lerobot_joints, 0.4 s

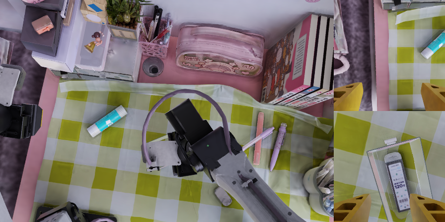R joints 42 89 61 -50 -14 -63, 202 9 86, -2 32 -95, 96 28 8, 39. L joints 34 74 79 -80 11 33, 224 342 222, 32 -1 -95, -1 -100 1, 60. Camera 106 16 955, 22 3 -97, 14 -99 0
{"right_j1.pos": 42.4, "right_j2.pos": 89.1, "right_j3.pos": 61.1, "right_j4.pos": -50.2, "right_j5.pos": -13.7, "right_j6.pos": -63.4, "right_grip.pos": 41, "left_j1.pos": 33.5, "left_j2.pos": 74.0, "left_j3.pos": 79.5, "left_j4.pos": -80.3, "left_j5.pos": 11.0, "left_j6.pos": 32.7, "left_grip.pos": 64}

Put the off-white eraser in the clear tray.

{"right_j1.pos": 41.4, "right_j2.pos": 76.4, "right_j3.pos": 48.5, "right_j4.pos": -48.6, "right_j5.pos": -8.8, "right_j6.pos": -41.6, "right_grip.pos": 47, "left_j1.pos": 33.5, "left_j2.pos": 74.0, "left_j3.pos": 79.5, "left_j4.pos": -80.3, "left_j5.pos": 11.0, "left_j6.pos": 32.7, "left_grip.pos": 63}
